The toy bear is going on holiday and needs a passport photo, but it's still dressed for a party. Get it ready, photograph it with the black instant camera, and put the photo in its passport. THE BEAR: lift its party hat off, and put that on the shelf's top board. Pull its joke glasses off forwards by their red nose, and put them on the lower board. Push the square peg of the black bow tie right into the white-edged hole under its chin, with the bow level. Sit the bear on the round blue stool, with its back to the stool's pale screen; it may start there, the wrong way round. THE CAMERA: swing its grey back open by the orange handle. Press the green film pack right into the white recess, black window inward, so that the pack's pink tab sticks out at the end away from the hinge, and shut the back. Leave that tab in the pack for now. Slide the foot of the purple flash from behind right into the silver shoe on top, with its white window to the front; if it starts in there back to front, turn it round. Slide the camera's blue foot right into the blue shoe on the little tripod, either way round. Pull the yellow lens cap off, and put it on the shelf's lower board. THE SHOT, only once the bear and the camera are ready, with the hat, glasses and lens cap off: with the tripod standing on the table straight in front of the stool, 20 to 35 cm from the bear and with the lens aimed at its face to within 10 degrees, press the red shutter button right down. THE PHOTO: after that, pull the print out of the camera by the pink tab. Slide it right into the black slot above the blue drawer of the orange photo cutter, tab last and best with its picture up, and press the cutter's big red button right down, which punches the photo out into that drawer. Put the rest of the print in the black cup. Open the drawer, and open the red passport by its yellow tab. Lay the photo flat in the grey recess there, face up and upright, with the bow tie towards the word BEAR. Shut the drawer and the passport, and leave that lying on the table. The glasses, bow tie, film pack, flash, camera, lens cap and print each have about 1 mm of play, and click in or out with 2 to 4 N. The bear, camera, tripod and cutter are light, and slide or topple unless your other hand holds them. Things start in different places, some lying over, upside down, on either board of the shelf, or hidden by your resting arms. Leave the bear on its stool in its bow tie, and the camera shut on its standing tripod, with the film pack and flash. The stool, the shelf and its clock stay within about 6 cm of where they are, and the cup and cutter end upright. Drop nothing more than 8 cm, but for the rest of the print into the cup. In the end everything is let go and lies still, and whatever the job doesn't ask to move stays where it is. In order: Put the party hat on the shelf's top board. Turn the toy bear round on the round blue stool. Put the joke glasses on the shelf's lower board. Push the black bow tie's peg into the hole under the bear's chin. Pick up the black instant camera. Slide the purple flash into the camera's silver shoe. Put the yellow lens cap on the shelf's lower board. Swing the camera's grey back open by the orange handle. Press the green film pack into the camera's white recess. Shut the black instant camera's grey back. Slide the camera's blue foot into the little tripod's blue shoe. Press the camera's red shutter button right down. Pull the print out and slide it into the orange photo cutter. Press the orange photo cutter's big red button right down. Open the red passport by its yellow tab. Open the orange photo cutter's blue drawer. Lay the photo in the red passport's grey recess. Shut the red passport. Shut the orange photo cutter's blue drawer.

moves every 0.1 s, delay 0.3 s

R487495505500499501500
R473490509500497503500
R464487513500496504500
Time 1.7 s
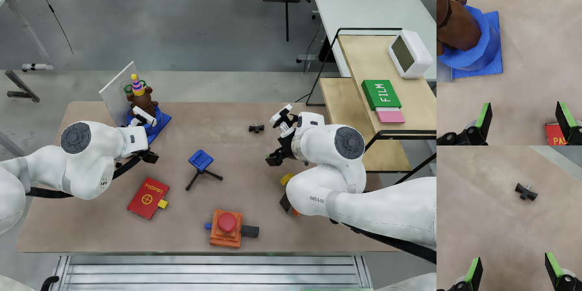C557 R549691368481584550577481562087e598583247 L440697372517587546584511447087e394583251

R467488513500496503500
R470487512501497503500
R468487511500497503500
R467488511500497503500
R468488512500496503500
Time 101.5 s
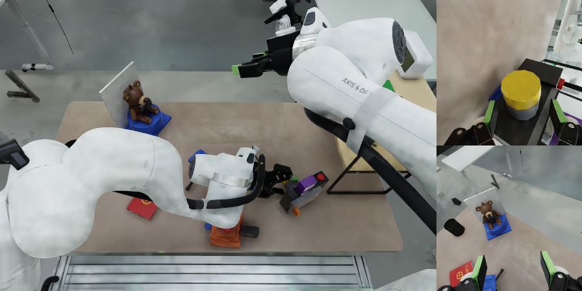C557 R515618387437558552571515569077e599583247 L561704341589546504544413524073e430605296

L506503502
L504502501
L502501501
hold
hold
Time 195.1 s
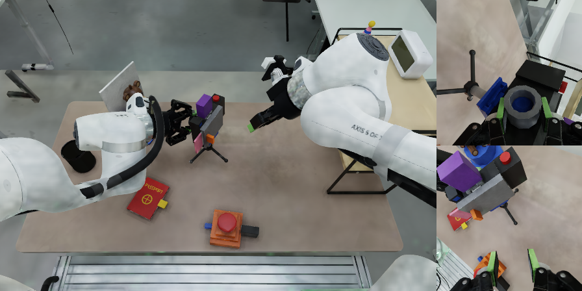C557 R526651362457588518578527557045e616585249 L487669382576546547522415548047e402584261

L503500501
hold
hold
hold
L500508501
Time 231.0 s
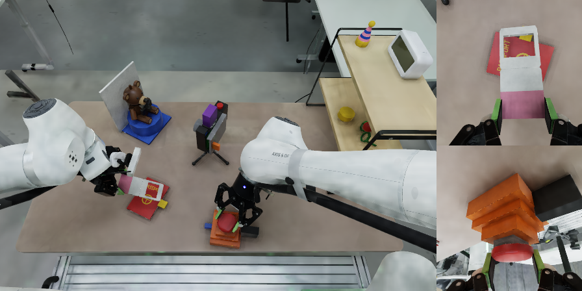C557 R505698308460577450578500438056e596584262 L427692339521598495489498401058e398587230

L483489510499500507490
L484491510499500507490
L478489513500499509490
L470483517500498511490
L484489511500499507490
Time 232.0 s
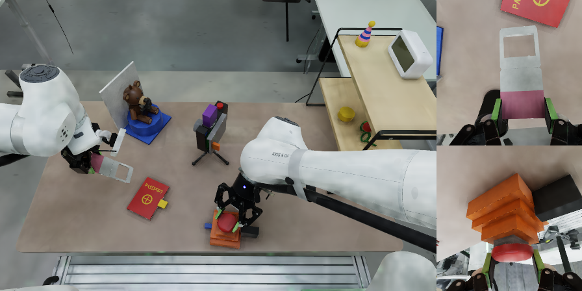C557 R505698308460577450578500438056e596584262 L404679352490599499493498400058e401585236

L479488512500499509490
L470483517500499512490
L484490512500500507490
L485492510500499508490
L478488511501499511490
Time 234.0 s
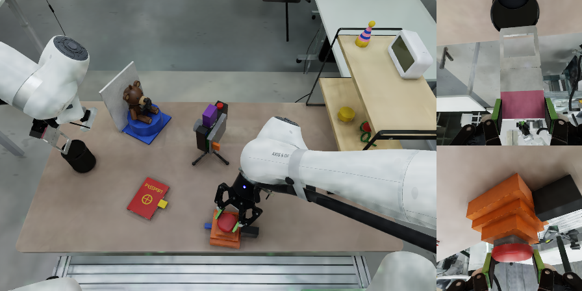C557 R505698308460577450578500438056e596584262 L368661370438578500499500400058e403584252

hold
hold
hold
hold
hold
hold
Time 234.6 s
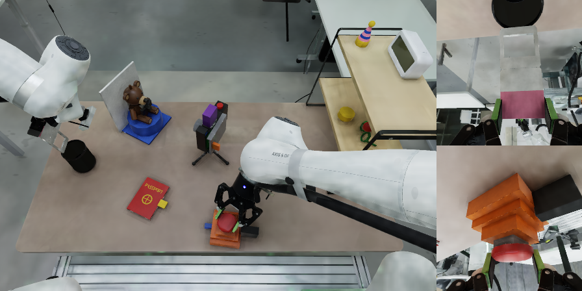C557 R505698308460577450578500438056e596584262 L367661370436577500500500400058e403584254

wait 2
L502509500
L505518499500500501490
L507526500
L506526501
L505523501
L504520501
L504517501
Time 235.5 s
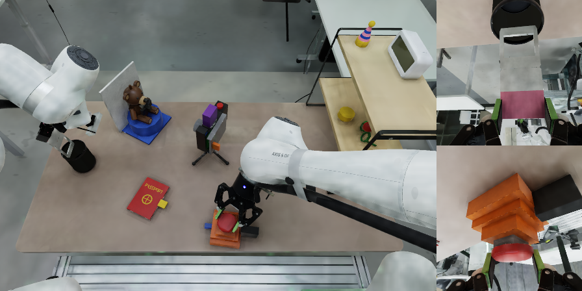C557 R505698308460577450578500438056e596584262 L370670370436577499500499400058e402584256

L502509501
L501507500
L502507500
L502509500
L502509501
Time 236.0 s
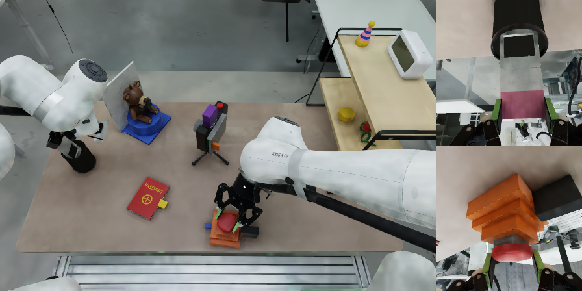C557 R505698308460577450578500438056e596584262 L372677370436577499500499400058e402584259

L501507501
L502507501
L502507500
L501504500
hold
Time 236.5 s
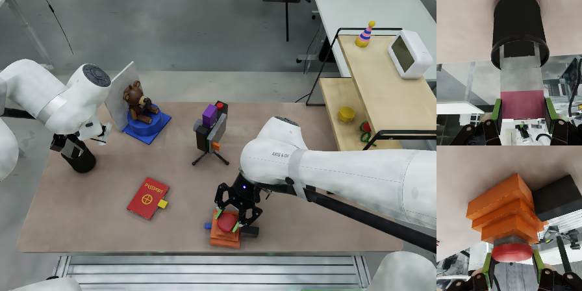C557 R505698308460577450578500438056e596584262 L373681370436577500500500400058e402584261

hold
hold
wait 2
L500500500500500500520
L500500500500500500520
L500500500500500500520
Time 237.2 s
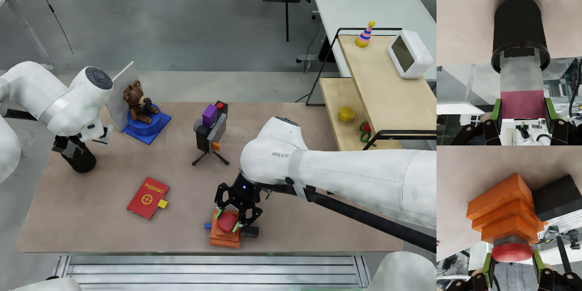C557 R505698308460577450578500438056e596584262 L373682370436577500500500400058e401584261

L500500500500500500515
L500500500500500500506
hold
hold
hold
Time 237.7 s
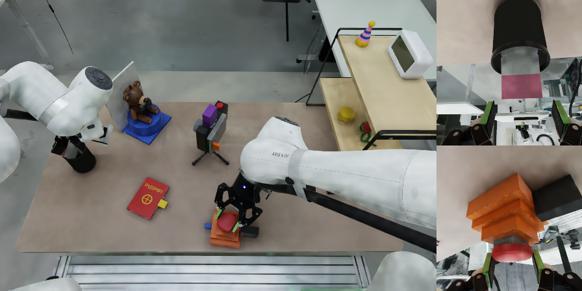C557 R505698308460577450578500438056e596584262 L373682370436577500500500400078e402584261

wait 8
L509489500
L519478501
L530478495499502499500
L534488490499503497500
L532505485499504496500
L530510484500505496500
L529514484500506495500
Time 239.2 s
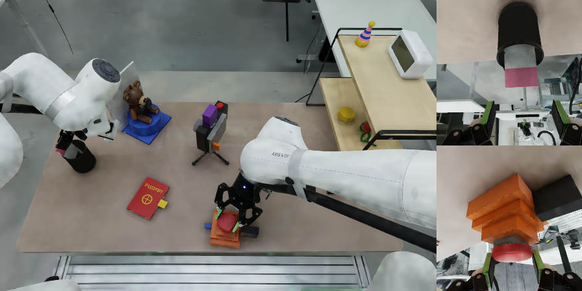C557 R505698308460577450578500438056e596584262 L383675369437578502497500400078e403584257

L530513483500505495500
L530512484499505496500
L530512484499505496500
L530512484499505495500
L529511484500505495500
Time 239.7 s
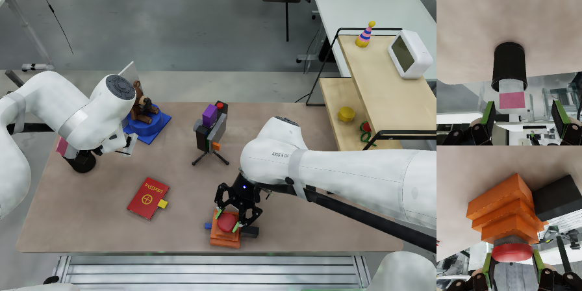C557 R505698308460577450578500438056e596584262 L399681361443582507487500401078e404584248

L530512484500505496500
L530513484499505496500
L530513484499504496500
L530511485499504496500
L530511484499504497500
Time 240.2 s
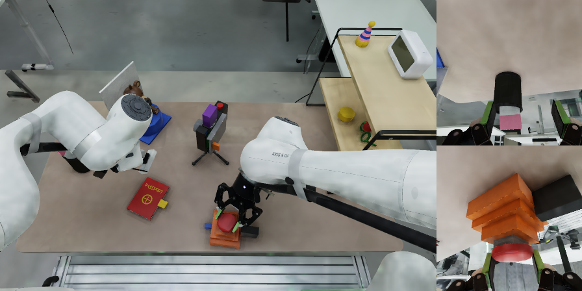C557 R505698308460577450578500438056e596584262 L414687352450586511478500402078e405585243

L530512484499504496500
L530512484499504496500
L530512484499504496500
L530512484499504497500
L531512484499504497500
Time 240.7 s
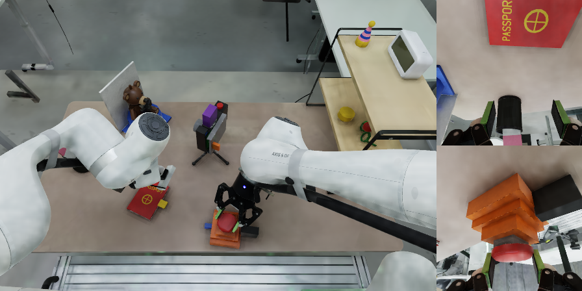C557 R505698308460577450578500438056e596584262 L430693344457589513470500405078e404585241

L531513485499504497500
L531513485499504496500
L528512486499503497500
L517508491
L514506493499501499500
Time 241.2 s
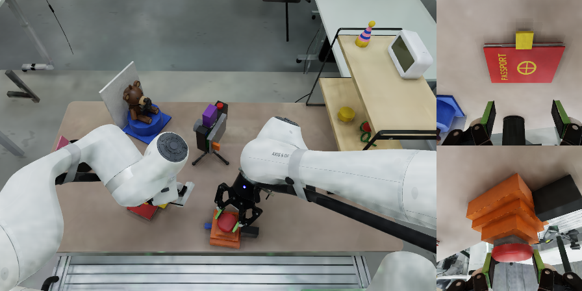C557 R505698308460577450578500438056e596584262 L445699336463592515463500407078e404585241

L515505494499502498500
L517506492499502498500
L513505494
L509504496499501499500
L509504497
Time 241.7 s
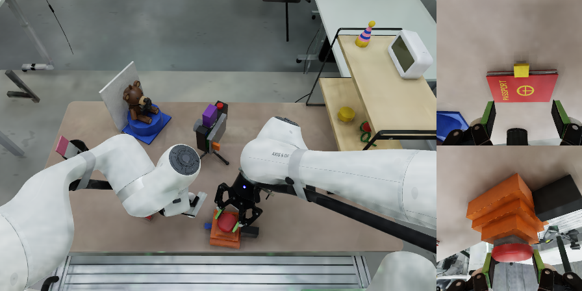C557 R505698308460577450578500438056e596584262 L453702331467593516459501409078e405585242

L508503496
L508503496499501499500
L508503497
L507503497
L505502498
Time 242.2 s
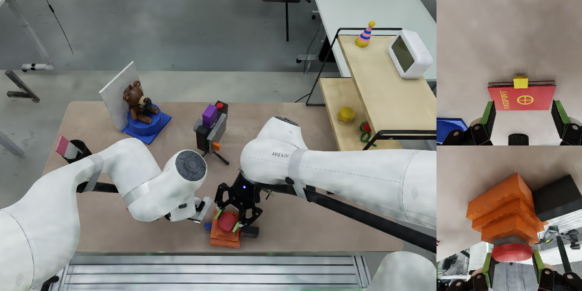C557 R505698308460577450578500438056e596584262 L457704329468593516458501409078e405585244

L503501499
hold
hold
hold
L498509501500500500468
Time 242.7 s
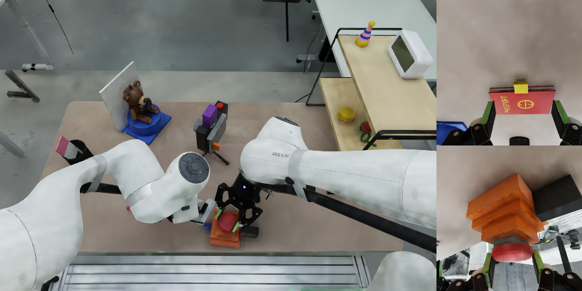C557 R505698308460577450578500438056e596584262 L459705328468594515458501409078e406584245

L495515502500500500468
L496514503500500500470
L497510503500500499480
L498508503500501500489
L497510502
L498507502
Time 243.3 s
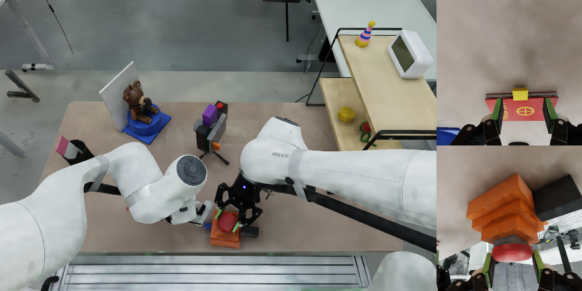C557 R505698308460577450578500438056e596584262 L457709329469594515458500409048e406584247

L499504502
L498505502
L498508502
L498508502
L499506502
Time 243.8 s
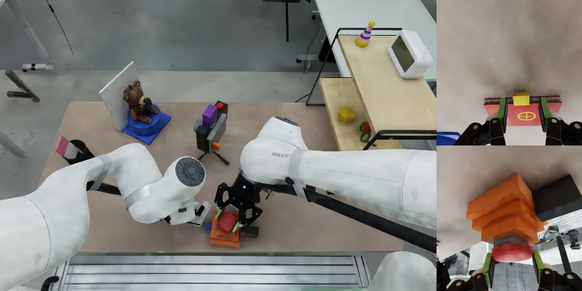C557 R505698308460577450578500438056e596584262 L456713329468594515457500410046e407584250

L499502501
hold
hold
hold
L500500501501500500460
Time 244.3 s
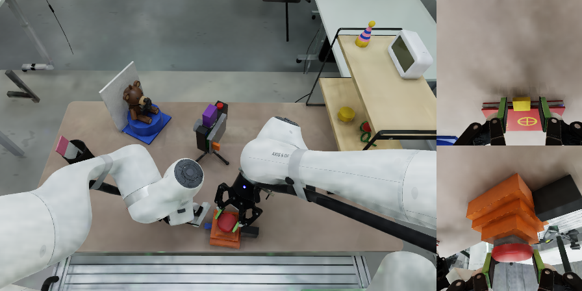C557 R505698308460577450578500438056e596584262 L455715330468594515457500410046e407584251

L500500501501500500460
L500500500500500500460
L500500500500500500466
L500500500500500500475
L500500500500500500476
L500500500500500500476
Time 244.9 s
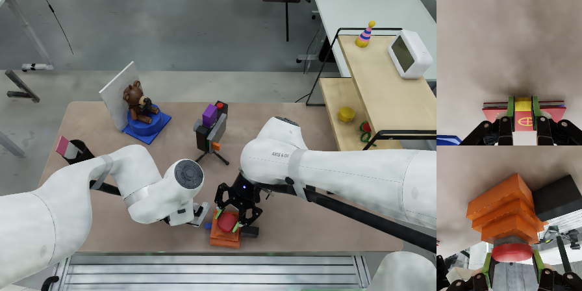C557 R505698308460577450578500438056e596584262 L455715330468594515457500410024e407584251

L500500500500500500476
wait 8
L499493500497500493490
L499487500494500487490
L496483501492500482490
L496485499492500483490
L497485500492500483490
L495484501492501483490
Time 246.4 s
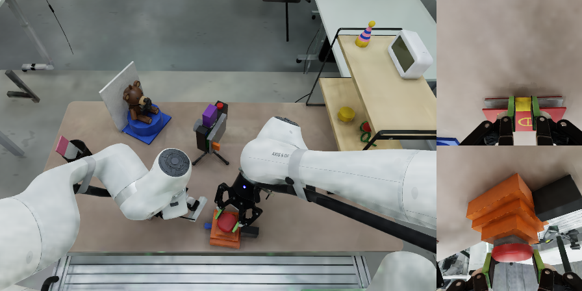C557 R505698308460577450578500438056e596584262 L454711331483598509458501409024e404584246

L494484500492501483490
L493486501492500482490
L493487502492500482490
L492487502492501482490
L491487502492501483490
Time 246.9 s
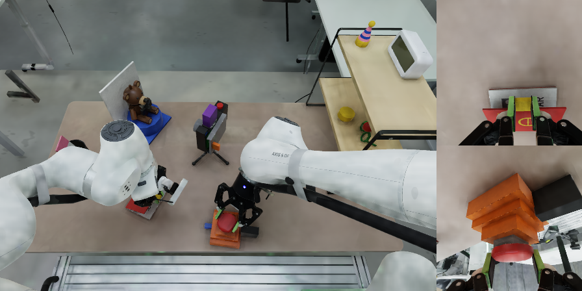C557 R505698308460577450578500438056e596584262 L452703332513599494458501409024e396584241

L490488503491501483490
L490489504491501483490
L490490506492500483490
L489491507492500483490
L488492506492501483490
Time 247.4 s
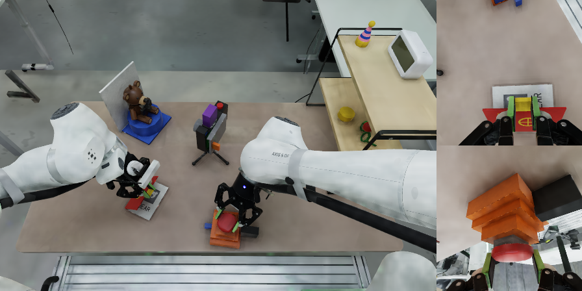C557 R505698308460577450578500438056e596584262 L446697334543588480457500410024e390584244

L493496504495501490490
L494497504496500492490
L495497503496500492490
L491497504495500490490
L494499504497501494490
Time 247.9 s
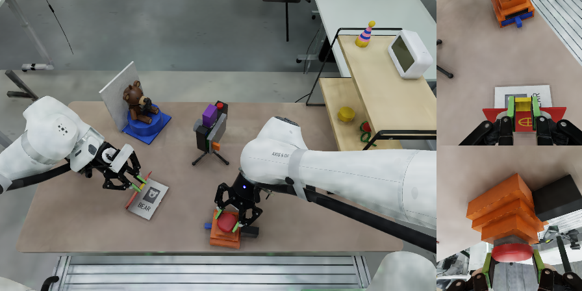C557 R505698308460577450578500438056e596584262 L442693336561574471457500410024e389584253

L497499502497501495490
L496499502497500494490
L492499504496500493490
L493499504496500493490
L495499503497500495490
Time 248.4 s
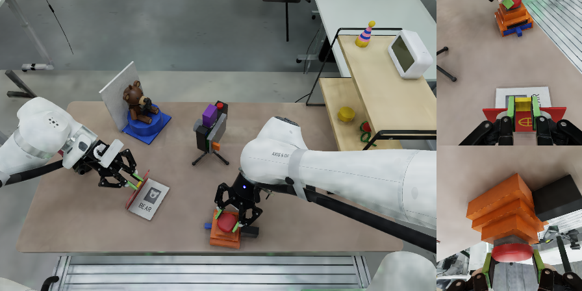C557 R505698308460577450578500438056e596584262 L439692338570563467457500410024e390584259

L498500501
hold
hold
hold
L500501500500500500538
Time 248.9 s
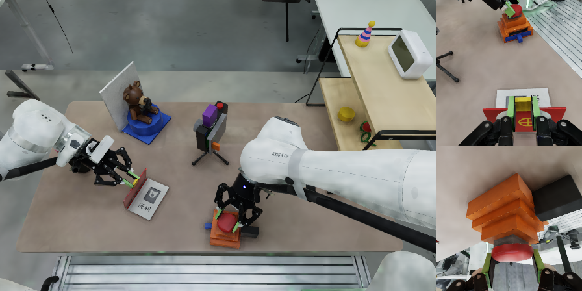C557 R505698308460577450578500438056e596584262 L437691339575557465457500409024e391585264

L500501500500500500538
L500501500500500500538
L500500500500500500530
L500500500500500500522
L500500500500500500513
L500500500500500500505
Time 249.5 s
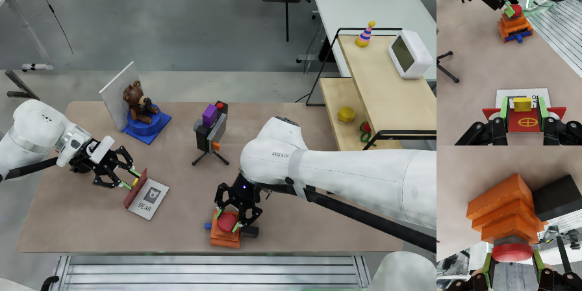C557 R505698308460577450578500438056e596584262 L437691339575557465457500410049e391585264

hold
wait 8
L502503499503500507500
L504507498506500514500
L508507496508500518500
L507507495508500517500
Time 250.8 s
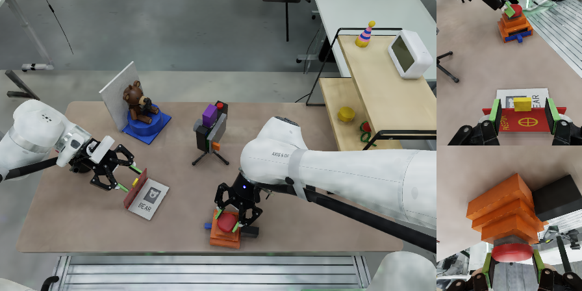C557 R505698308460577450578500438056e596584262 L437692339573559465457500410062e390584262

L504509496507500517500
L505509497507500517500
L504510497508499518500
L503511497508499518500
L500511497506500515500
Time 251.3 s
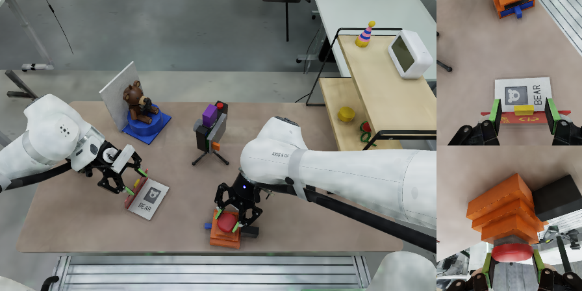C557 R505698308460577450578500438056e596584262 L441695337551582475457500410062e389584250

L498510498504500511500
L493503504501499503500
L489499505499500497500
L482498507496500492500
L482499508496500491500
